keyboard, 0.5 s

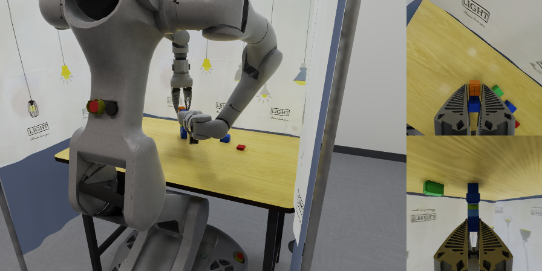R -88 407 1262, -25 16 95, -97 -2 -25, 32. L -103 401 1322, 0 100 0, 96 0 27, 44. Camera 529, 0 38 93, 100 0 0

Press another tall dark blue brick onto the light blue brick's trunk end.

R> z15 L> a12 r65 s20 k8 q5 l13 z17
